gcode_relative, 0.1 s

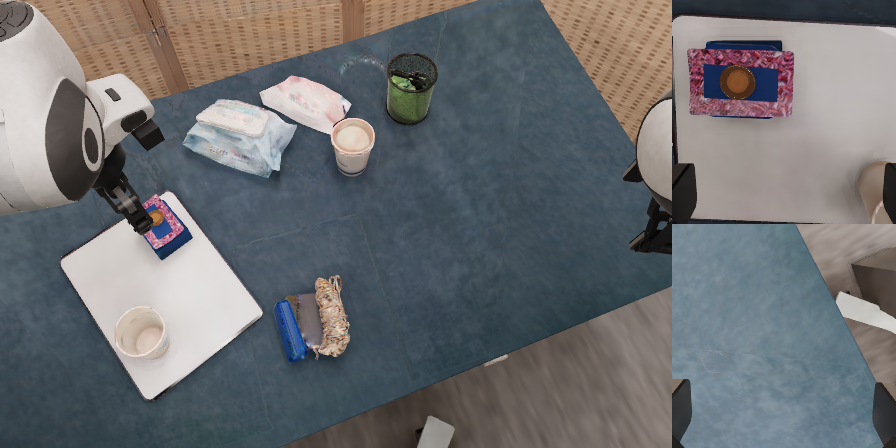R 301 -383 306, 0 0 -100, -91 41 0, 85. L 529 217 206, -1 0 -100, -90 -44 1, 85. Camera 112 33 871, 42 -12 -90, -27 -96 0

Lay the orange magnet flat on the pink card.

T2 G91 G1 X0.0 Y0.0 Z0.0 A0.0 B0.0 C0.0 S85.0
